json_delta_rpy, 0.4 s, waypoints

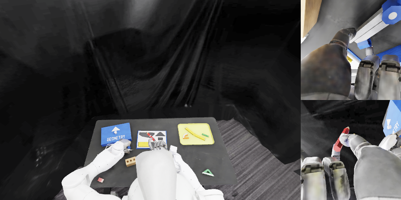R 421 10 290, 95 30 8, 23 -48 -85, 9, tips -40 -88 194, -40 -103 194, -22 -77 99, -3 -78 93, 16 -85 82. L 474 216 27, 0 -1 -100, 100 2 0, 36, tips -51 70 198, -51 116 198, -28 75 100, -8 77 94, 9 86 86. Camera -46 25 1231, 66 -2 -75, -7 -100 -3

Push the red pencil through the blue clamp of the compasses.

{"right": {"position": {"x": 0.0, "y": 0.2, "z": -0.1}, "grip": 0.00, "thumb": {"thumb_x": -0.5, "thumb_y": 0.8, "thumb_z": 0.5}, "index": {"index_x": 0.3, "index_y": 0.8, "index_z": -0.4}}, "left": {"position": {"x": 0.5, "y": -0.3, "z": 65.3}, "rotation": {"roll": 0.1, "pitch": -0.1, "yaw": 0.1}, "grip": 0.00, "thumb": {"thumb_x": 0.0, "thumb_y": -0.1, "thumb_z": 0.0}, "index": {"index_x": 0.0, "index_y": -0.1, "index_z": 0.0}, "ring": {"ring_x": 0.1, "ring_y": -0.1, "ring_z": 0.1}}}
